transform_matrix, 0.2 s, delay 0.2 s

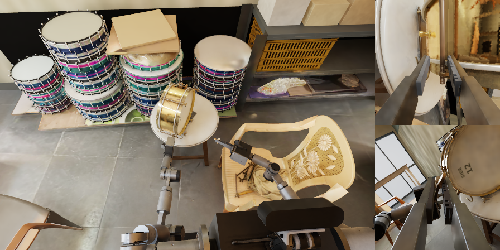R 532 23 362, 55 84 2, 72 -46 -53, 8. L 671 265 196, 92 -17 -34, 32 -15 93, 22. Camera -46 230 1328, 58 -4 -81, -7 -100 1
right matrix: 0.432 0.716 0.549 0.532 -0.307 -0.455 0.836 0.023 0.848 -0.529 0.023 0.362; gripper: 0.008
left matrix: 0.216 0.320 0.922 0.671 0.973 -0.153 -0.175 0.265 0.085 0.935 -0.344 0.196; gripper: 0.022

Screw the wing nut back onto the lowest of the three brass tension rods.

right matrix: 0.432 0.715 0.550 0.532 -0.307 -0.457 0.835 0.023 0.848 -0.529 0.023 0.362; gripper: 0.000
left matrix: 0.218 0.319 0.922 0.675 0.972 -0.155 -0.176 0.264 0.087 0.935 -0.344 0.194
